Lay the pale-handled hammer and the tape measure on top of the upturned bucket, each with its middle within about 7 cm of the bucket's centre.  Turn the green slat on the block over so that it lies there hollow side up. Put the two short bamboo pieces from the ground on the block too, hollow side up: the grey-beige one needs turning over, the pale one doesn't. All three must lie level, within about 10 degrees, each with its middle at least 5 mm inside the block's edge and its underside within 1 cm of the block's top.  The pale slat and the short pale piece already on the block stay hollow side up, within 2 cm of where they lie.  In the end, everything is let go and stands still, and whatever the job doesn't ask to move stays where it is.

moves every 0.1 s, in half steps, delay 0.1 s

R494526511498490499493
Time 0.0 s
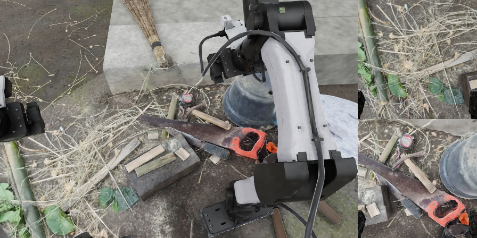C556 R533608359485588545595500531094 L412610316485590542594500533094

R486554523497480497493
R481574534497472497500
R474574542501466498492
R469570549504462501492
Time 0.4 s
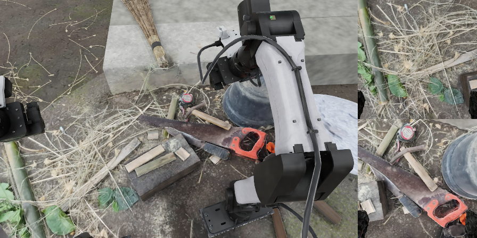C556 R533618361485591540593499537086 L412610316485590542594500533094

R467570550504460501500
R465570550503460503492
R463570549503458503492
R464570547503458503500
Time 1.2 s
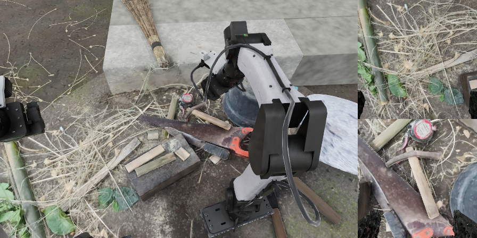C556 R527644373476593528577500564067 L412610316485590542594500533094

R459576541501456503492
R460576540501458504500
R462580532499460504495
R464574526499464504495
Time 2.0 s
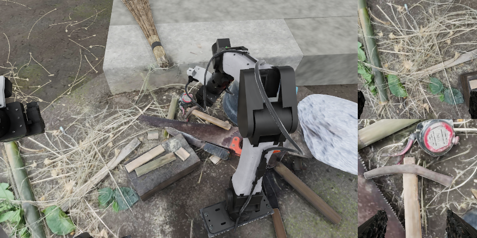C556 R522667382472594519556500583055 L412610316485590542594500533094

R480534498499490508500
R480530496498492508500
R480526496498492508500
R481526494498492508500
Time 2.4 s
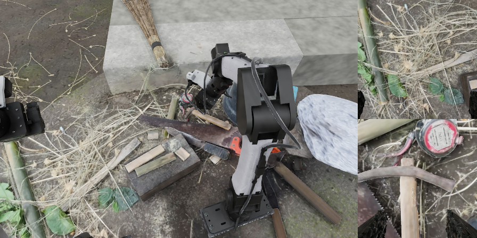C556 R522671383472594520554499584055 L412610316485590542594500533094

R482524492496492507500
R482524492496494507500
R482526492496494507500
R480522489496494507500
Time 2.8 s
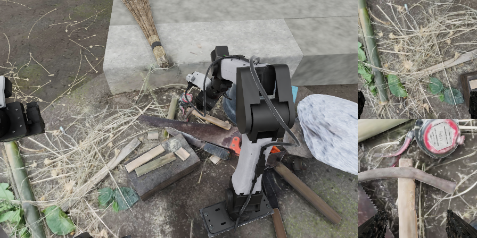C556 R522674383472594520554498584055 L412610316485590542594500533094

R480516489496494507500
R482512490496494507500
R482510490494494506500
R482510490494494506500
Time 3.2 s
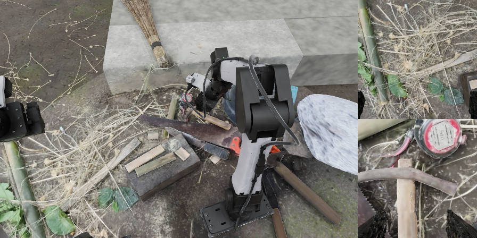C556 R522675384471594521554498584055 L412610316485590542594500533094

R482510490494494506500
R483508488494494506500
R482508490494494506500
R482508490494494506500
R482508490494494506500
R482508490494494506500
R482508490494494506500
R484506491496494507500
R490502492496496505500
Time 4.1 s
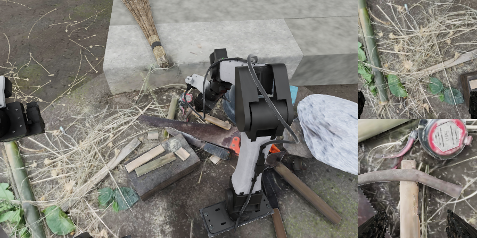C556 R521676383470594519553500585055 L412610316485590542594500533094

R495498496
R497498495
R497498497
hold
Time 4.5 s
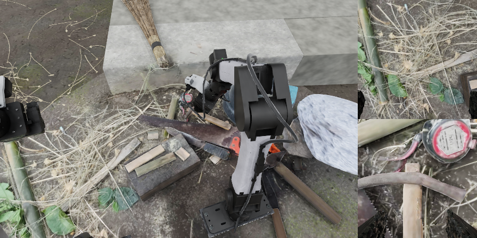C556 R520676383468593518552501585055 L412610316485590542594500533094

R497516495500498500494
R497532495500498500494
R496534492
R497536495498496499495
R496530499502496501495
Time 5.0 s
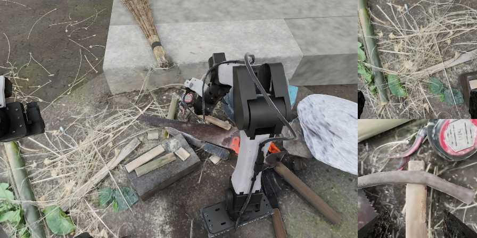C556 R520680381468593516552502586048 L412610316485590542594500533094

R498526499
R497526497
R498522499
R497518501
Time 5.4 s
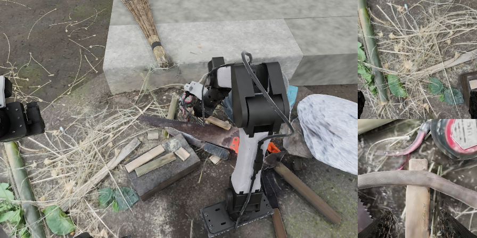C556 R520684381468593516551502586045 L412610316485590542594500533094

R498516499
R498516499
R499516497
R499516497
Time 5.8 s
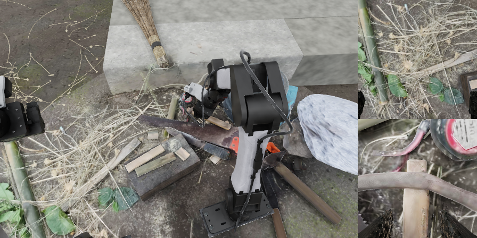C556 R519686382468593517551501586045 L412610316485590542594500533094

R499512497
R499510497
R499508496
R497508495
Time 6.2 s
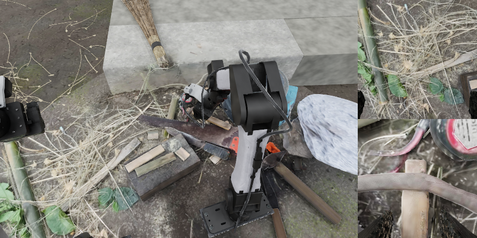C556 R519687382468593517551501586045 L412610316485590542594500533094

R497508495
R499506496
R499506496
R500506494
R499506496
R500506494
R499506496
R499506496
R499506496
R499506496
R499504496
R499504496498500499460
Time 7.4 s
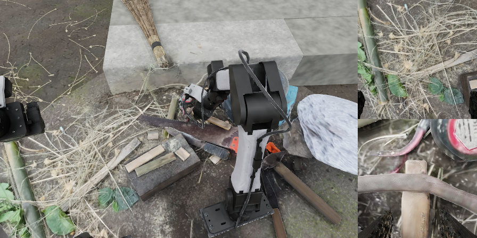C556 R519688382468593517550501586045 L412610316485590542594500533094

R499504496498500499460
R499502496498500499477
R499502496498500499478
R499502496498500499478
R499502496498500499478
R499502496
R499502496
R499502496
R499502496
R501502496
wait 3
R501482498
R500462500
R500444500503506499490
R499424502506512496490
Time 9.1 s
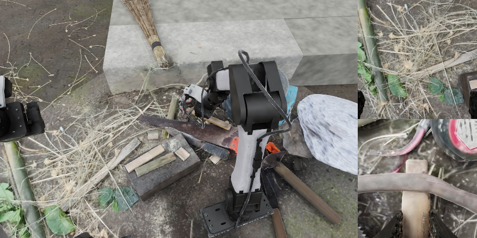C556 R519688382468593517550501586023 L412610316485590542594500533094

R506388506510518495490
R512352514515522492490
R514362528520520496490
R519344538525522495490
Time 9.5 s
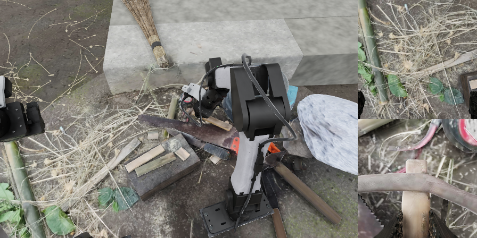C556 R519680378472595515554503584023 L412610316485590542594500533094

R524334535523524493490
R522360528519520494490
R526344525523520493490
R531334523523522493490
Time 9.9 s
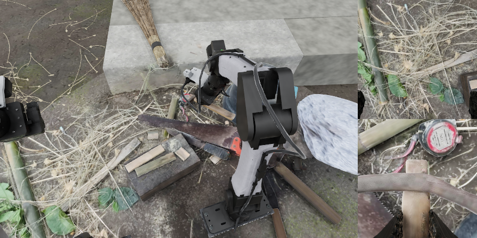C556 R520665381475595521560498580023 L412610316485590542594500533094

R527358519521520494490
R540354526523522493490
R555358524523524493490
R578370532521526492490
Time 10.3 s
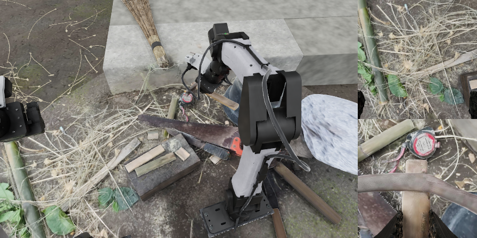C556 R522652383479595525565494576023 L412610316485590542594500533094

R596384542523526493490
R593410537520524492490
R593434537516520490490
R592452540513516492490
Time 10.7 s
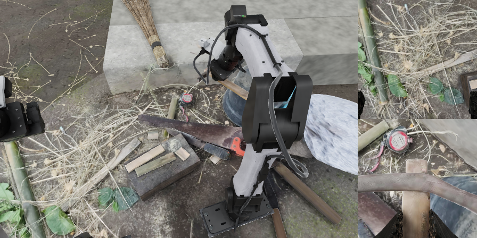C556 R533641388484594531573490568023 L412610316485590542594500533094

R600462547513514492490
R579462540515512492490
R578458540518510491490
R580452545520510492490
